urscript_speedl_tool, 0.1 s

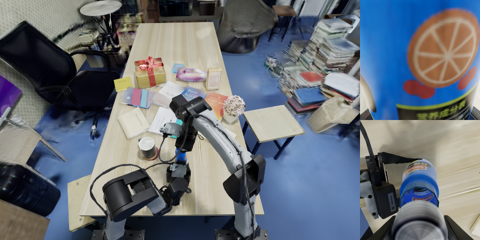R 4 651 390, -16 99 3, 28 2 96, 41. L -9 811 385, 17 26 95, 98 -1 -18, 62. Camera 877, -1 78 63, 100 2 0

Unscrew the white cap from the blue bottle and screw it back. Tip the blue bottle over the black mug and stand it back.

speedl(in_tool([-0.010, -0.001, 0.022, 0.00, 0.00, 0.00]), a=5) # right
rq_move(255) # right
speedl(in_tool([0.000, 0.000, 0.000, 0.00, 0.00, 0.00]), a=5) # left
rq_move(199) # left
